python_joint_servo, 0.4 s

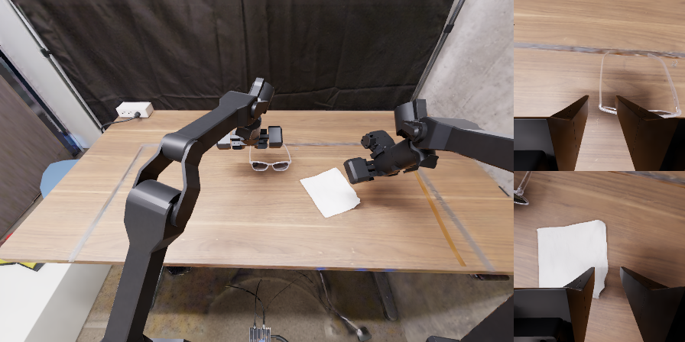R joints -7 106 80 -39 -11 -20, 439 -273 94, 43 14 -89, 27 -96 -2, 30. L joints -23 137 128 -51 -15 -23, 548 61 110, 54 5 -84, 6 -100 -2, 30. Camera 28 23 540, 69 2 -73, 2 -100 -1
right.servo_j([-0.126, 1.855, 1.397, -0.682, -0.188, -0.352])
right.gripper.move(0.030)
left.servo_j([-0.409, 2.386, 2.226, -0.897, -0.261, -0.396])
left.gripper.move(0.030)

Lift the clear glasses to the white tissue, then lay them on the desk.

right.servo_j([-0.128, 1.849, 1.401, -0.690, -0.189, -0.354])
left.servo_j([-0.410, 2.383, 2.230, -0.905, -0.263, -0.399])
